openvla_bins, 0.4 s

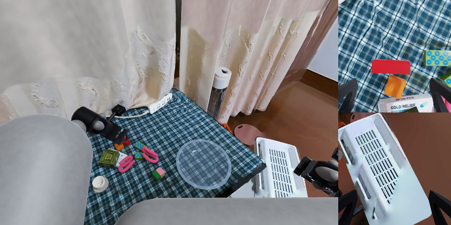R 512 223 579, 46 25 85, 70 50 -52, 89. L -227 98 750, 24 36 90, 85 37 -37, 89. Base. Camera 681, -1 -70 -71

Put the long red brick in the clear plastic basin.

128 128 128 128 128 128 252 126 134 151 122 128 135 252 128 128 128
